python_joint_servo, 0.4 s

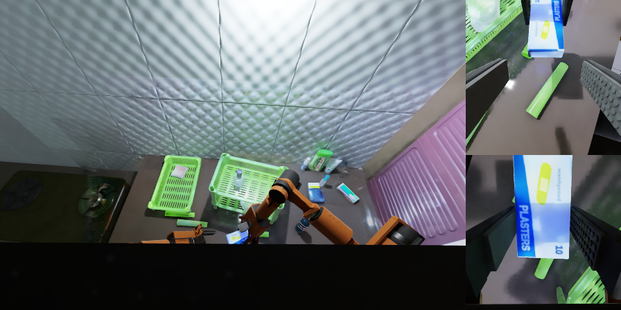R joints 127 -84 -141 -84 45 95 -57, 262 -43 123, -9 25 -96, 94 34 0, 47. L joints -68 -72 152 -124 4 56 10, 227 59 157, 23 -63 -74, -94 -34 0, 66. Torso joints 197. Base. Camera 57 -1 944, 59 0 -81, 1 -100 0
right.servo_j([2.214, -1.460, -2.456, -1.473, 0.794, 1.659, -0.990])
right.gripper.move(0.047)
left.servo_j([-1.192, -1.250, 2.648, -2.167, 0.064, 0.980, 0.182])
left.gripper.move(0.066)
torso.move(0.197)
base.move(0.000, 0.000, 0.000)

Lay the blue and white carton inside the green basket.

right.servo_j([2.214, -1.493, -2.469, -1.454, 0.775, 1.654, -0.973])
right.gripper.move(0.045)
left.gripper.move(0.065)
